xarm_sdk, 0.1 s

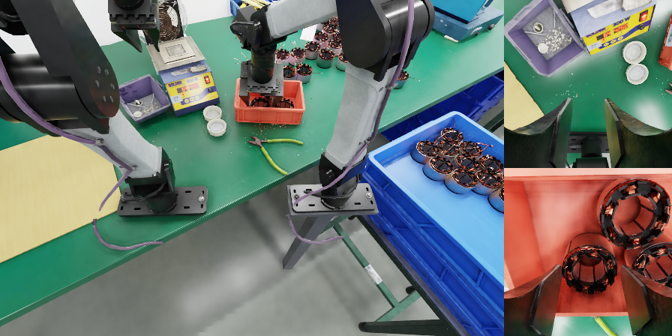R 294 -41 47, 33 -4 -94, -9 -100 1, 64. L 268 215 242, 47 1 -88, 1 -100 0, 34. Camera -253 17 544, 54 -4 -84, -4 -100 2
right.set_servo_cartesian([293.9, -41.1, 47.2, 179.4, -19.6, -4.7])
right.set_gripper_position(626)
left.set_servo_cartesian([268.5, 215.4, 242.0, -179.9, -28.3, 0.8])
left.set_gripper_position(337)

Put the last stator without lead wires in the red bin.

right.set_servo_cartesian([299.1, -52.1, 108.1, 179.2, -19.5, -4.5])
right.set_gripper_position(623)
left.set_servo_cartesian([268.5, 215.4, 242.1, -180.0, -28.3, 0.8])
left.set_gripper_position(338)
